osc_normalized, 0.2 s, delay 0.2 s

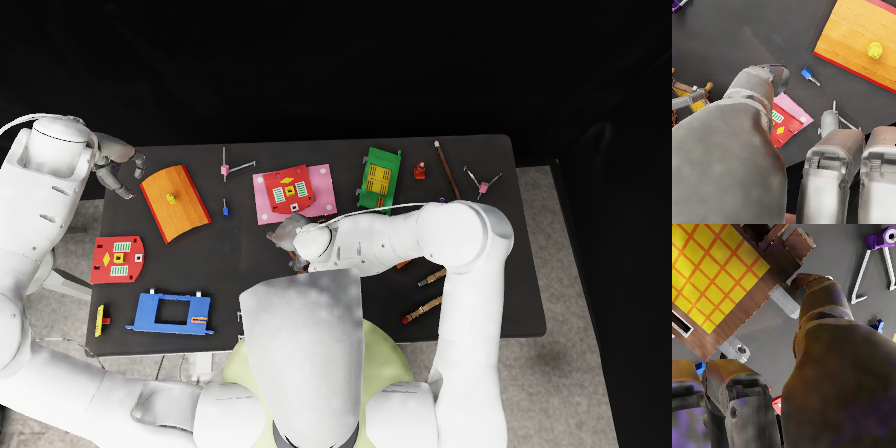R 371 69 131, -1 2 -100, -85 -53 0, 67, tips -49 -55 204, -48 -134 202, -20 -74 103, 1 -77 96, 20 -84 87. L 477 389 320, -28 4 -96, 96 1 -28, 41, tips -47 69 201, -46 120 202, -20 74 102, 0 76 96, 18 82 86. Camera 58 -20 1217, 33 -2 -94, -3 -100 1

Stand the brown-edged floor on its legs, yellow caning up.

[-0.009, 0.015, -0.076, 0.023, 0.016, 0.000, -0.25, 0.000, 0.000, 0.000, 0.000, 0.000, 0.000, 0.000, 0.000, 0.000, 0.000, 0.000, 0.000, 0.000, 0.000, 0.000, 0.000, 0.000, 0.000, 0.000, 0.000, 0.000, 0.16, 0.000, 0.000, 0.000, 0.000, 0.000, 0.000, 0.000, 0.000, 0.000, 0.000, 0.000, 0.000, 0.000, 0.000, 0.000]
